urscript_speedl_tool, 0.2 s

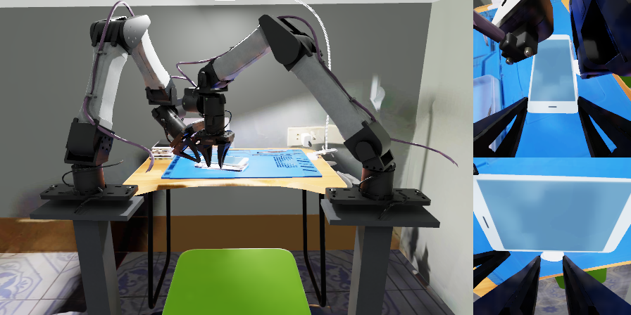R -66 287 932, -2 100 0, 96 2 -29, 31. L -111 282 1004, 68 70 -20, -31 3 -95, 71. Camera 316, 0 28 96, 100 1 0

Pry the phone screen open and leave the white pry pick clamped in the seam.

speedl(in_tool([-0.002, -0.002, -0.001, 0.00, 0.00, 0.00]), a=5) # right
rq_move(255) # right
speedl(in_tool([0.000, 0.000, 0.000, 0.00, 0.00, 0.00]), a=5) # left
rq_move(91) # left
